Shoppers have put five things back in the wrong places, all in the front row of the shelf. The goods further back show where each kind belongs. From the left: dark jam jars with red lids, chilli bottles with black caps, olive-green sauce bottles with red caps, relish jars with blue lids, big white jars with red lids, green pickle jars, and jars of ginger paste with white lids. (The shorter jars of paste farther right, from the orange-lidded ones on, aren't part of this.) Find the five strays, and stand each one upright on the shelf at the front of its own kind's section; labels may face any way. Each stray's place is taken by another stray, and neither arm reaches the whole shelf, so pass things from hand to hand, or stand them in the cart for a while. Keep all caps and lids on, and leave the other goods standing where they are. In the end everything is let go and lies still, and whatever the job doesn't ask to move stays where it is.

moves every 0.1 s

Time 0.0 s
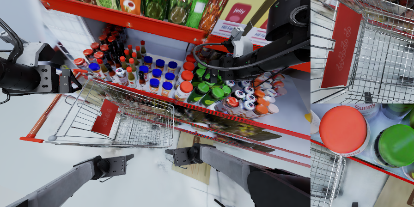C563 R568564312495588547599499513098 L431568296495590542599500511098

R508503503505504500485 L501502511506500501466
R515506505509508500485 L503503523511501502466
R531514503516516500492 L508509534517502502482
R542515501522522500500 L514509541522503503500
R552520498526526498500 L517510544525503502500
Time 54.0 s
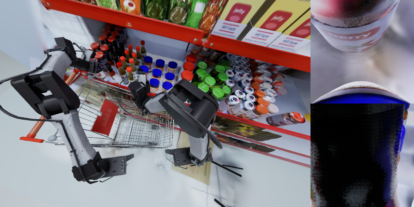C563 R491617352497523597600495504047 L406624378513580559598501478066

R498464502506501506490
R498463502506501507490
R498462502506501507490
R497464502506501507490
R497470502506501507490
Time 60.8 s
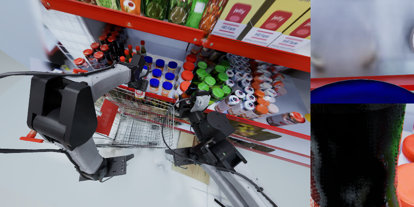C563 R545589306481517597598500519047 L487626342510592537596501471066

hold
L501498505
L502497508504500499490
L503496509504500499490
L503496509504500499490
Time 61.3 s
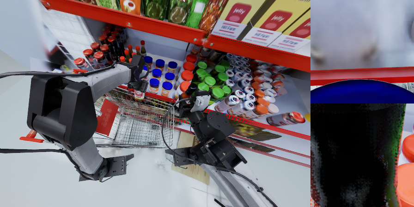C563 R545589306481517597598500519047 L487627341509593536596501471066

L502497508504500499490
L502497506503500499490
L501498504
L500499502
L500499502
L500491499506499498490
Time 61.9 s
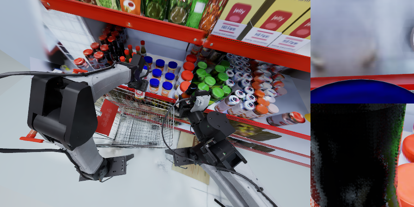C563 R545589306481517597598500519047 L487627342510592537596501471066

L500484497510499496490
L498471489517499494490
L497453484523499492490
L497438483527498491490
L499433488529498491490
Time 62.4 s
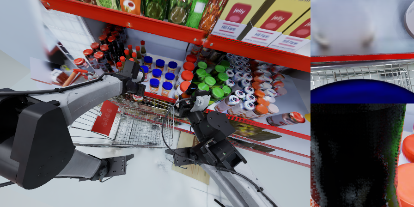C563 R545589306481517597598500519047 L485620334515584552596500472066

L501443493526499492490
L501456494521499494490
L500470495515499496490
L499478496511499497490
L500482499508499498490
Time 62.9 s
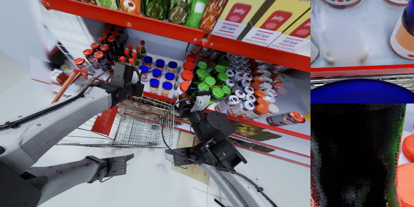C563 R545589306481517597598500519047 L485610330519573565596500472066

L501483501507499498490
L501483502507499498490
L501484502507499498490
L501484501507499498490
L501484501506499498490
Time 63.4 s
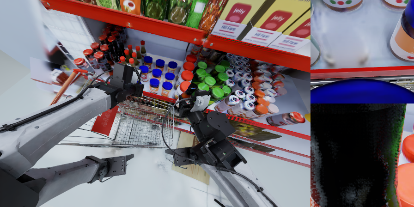C563 R545589306481517597598500519047 L485608330520572567596500472066

L501486501505499499490
L501490502504499499490
L500496502
hold
hold
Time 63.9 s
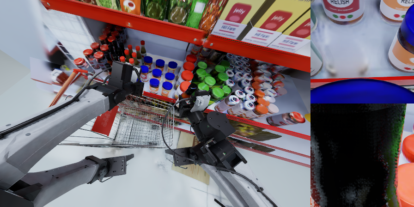C563 R545589306481517597598500519047 L485605331520568570596500473066

L500502499
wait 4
L502501508
L504502516
L508504531
L511505545
L513503553
L513500554
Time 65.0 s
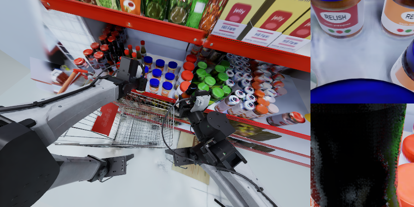C563 R545589306481517597598500519047 L489609342519570569596500473066

L511503551503501499490
L509508549503501499490
L506517536
L503522525
L501521514
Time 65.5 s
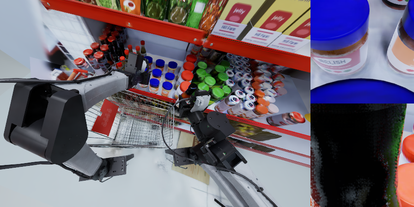C563 R545589306481517597598500519047 L492614355519569570597500474066

L499517510500502500490
L499511508
L498510506
L498511504
L498512504
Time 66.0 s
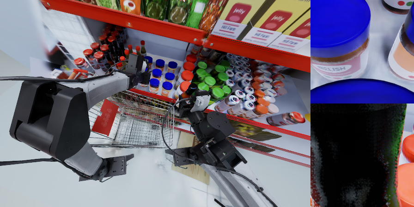C563 R545589306481517597598500519047 L493614356519567571597500474066

L498512503
L498512503
L498511502
L499506502
hold
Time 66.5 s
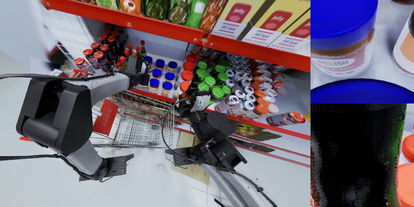C563 R545589306481517597598500519047 L492618357519569569596500473066

L502497501
L501496501
L501497501
L501497501
L501497501
L500497501
L501497501
L500497501
L500497501
L500502501
L500507500500499500490
L500512499499499501490
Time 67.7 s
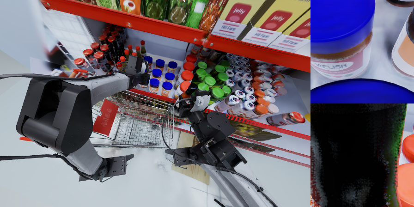C563 R545589306481517597598500519047 L492618357520568570596500472066

L499519497497499501490
L498522495496499501490
L497523494495499502490
L496529488492499503490
L495535482490499503490
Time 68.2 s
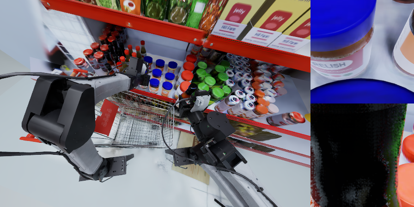C563 R545589306481517597598500519047 L492621358520569569596500472066

L495533483490499503490
L495529484491499503490
L495523487492499503490
L495521487493499502490
L495521487493499502490
L496521487493499502490
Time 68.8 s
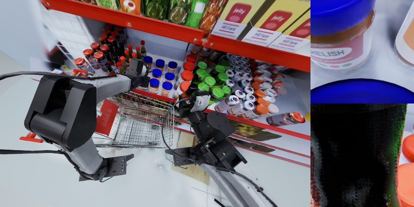C563 R545589306481517597598500519047 L492623357519571568596500472066

L498510493497499501514
L499500499500499500511
L498500499500499500510
L498502498
L498503496
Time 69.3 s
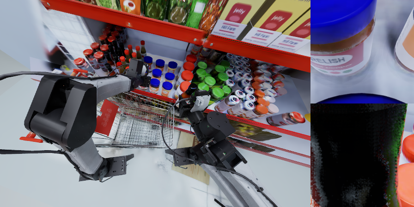C563 R545589306481517597598500519047 L492622358520569570596500472076

L498504496
R487498499502491500490 L495500488496499501500
R473496498503482501490 L493495481495499502500
R457498497505470501490 L490480469495499502500
R446499497506462501490 L487466460496499501500
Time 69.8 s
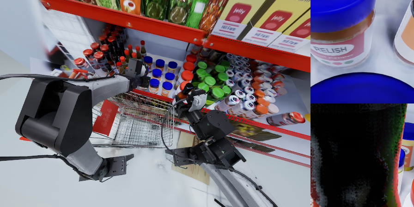C563 R539589307467517593594501534047 L491619354519570569596500473076

R442503496506459500490 L490451449500512500500
R441506493506457500490 L495445443504524498500
R443506489507457500490 L497453437507538497500
R446504487508456501490 L496461436509547495500
R448505484508454502490 L495471436508549494488
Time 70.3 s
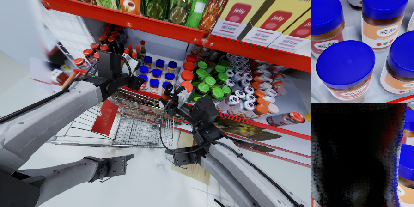C563 R520598308429522567569503572047 L485596336543559569584501446074

R449504482507452502490 L498474434507549492488
R449498483509449503490 L502476436506546490493
R449491485511447505490 L504477438504543489500
R453492486509449506490 L505480444502539489500
R459500483504450505490 L505477450502535489500
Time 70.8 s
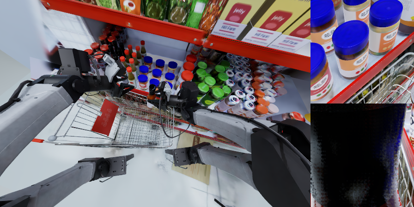C563 R502602310404520521522502598047 L480586320573548548553503415065

R468503484502460503490 L505476457502530489500
R476506484499468502490 L504482461499527489500
R489508480495479501490 L504487464497523490500
R496510478493486500490 L504487466496521490500
R501510477491490500490 L504485467496519490500
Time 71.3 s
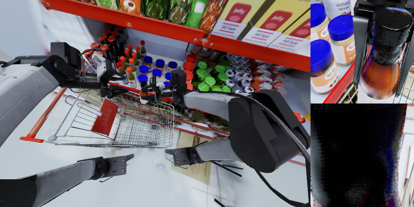C563 R494601312402519498497493600047 L478580312586543528528506404065

R501509478490491500490 L503484469496517490500
R501508479490492500490 L502485475495514490500
R501508480490492500490 L501486479494512490500
R501507483491493500490 L503487483494508490500
R501506486493495500490 L504488485494505491500
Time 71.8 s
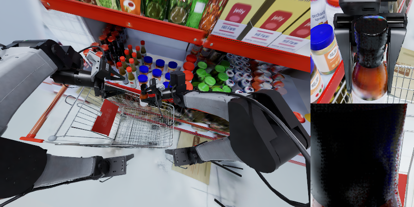C563 R494602309402518492491497600047 L477578309590540515513507401065

R501505491495497500490 L505489486493502492500
R501503495496499500490 L504489489493501492500
R501503497 L504489491493500492500
R501504498 L504489492493500492500
R501503499 L503491493493499493500
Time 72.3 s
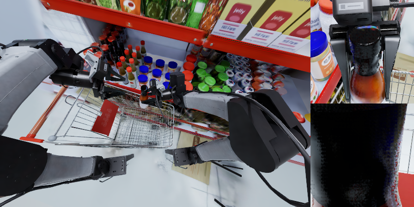C563 R494602307402518489489501599047 L478576307592537513512506401065

R501502500 L502494494493499495500
L502497495495499497500
L501499496496500498500
L501500498
hold
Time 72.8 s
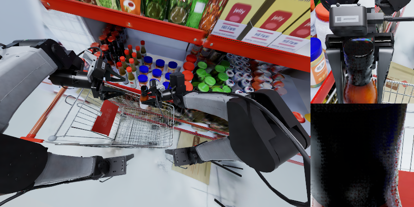C563 R494603306402518489489502599047 L479575305593534512513500401065

hold
hold
hold
L504505504501499501500
L508510507502499502500
